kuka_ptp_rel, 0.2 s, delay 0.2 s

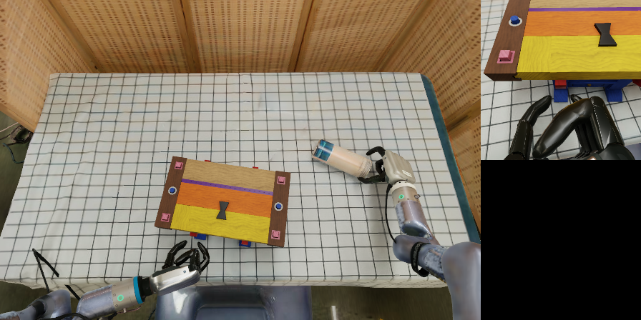R joints 45 -86 -13 -54 -35 46 25, 505 -400 49, 33 72 -61, 91 -41 1, 81, tips -28 85 126, -38 151 137, -40 85 90, -52 87 72, -66 87 59. L joints -23 -90 -5 -83 142 57 82, 274 97 115, 71 -10 -70, -15 -99 -1, 28, tips 16 96 110, 39 120 136, 33 85 81, 45 87 64, 61 89 53. Camera 204 -32 850, 37 1 -93, 1 -100 -1

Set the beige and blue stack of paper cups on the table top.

R: PTP_REL {A1 0.07, A2 0.06, A3 0.08, A4 -0.07, A5 0.04, A6 0.03, A7 0.01}
R: GRIP(87.0)
L: GRIP(34.1)
